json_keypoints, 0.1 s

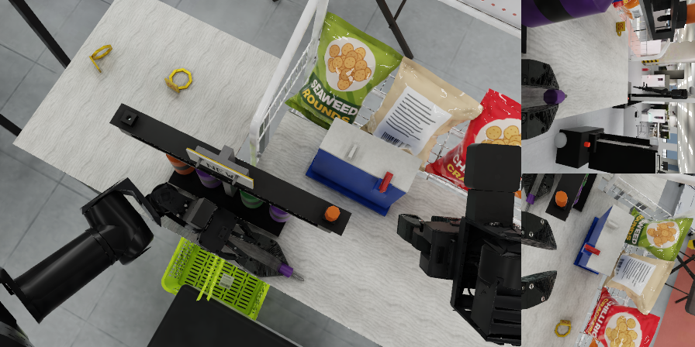R 418 -124 298, 37 15 -91, 39 -92 1, 30. L 289 27 38, -2 -96 -27, -100 1 1, 20. Camera 208 27 975, 23 12 -96, 46 -89 0
{"right": {"points": [372.9, -142.6, 407.9, 408.0, -101.0, 298.1, 427.6, -147.2, 298.3]}, "left": {"points": [290.7, 142.6, 70.9, 268.9, 27.5, 38.3, 308.6, 26.9, 37.9]}}

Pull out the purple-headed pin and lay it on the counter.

{"right": {"points": [373.0, -142.5, 408.0, 408.1, -101.3, 298.1, 427.5, -146.8, 298.3]}, "left": {"points": [290.8, 142.6, 71.0, 274.8, 27.4, 38.3, 303.0, 27.0, 38.0]}}
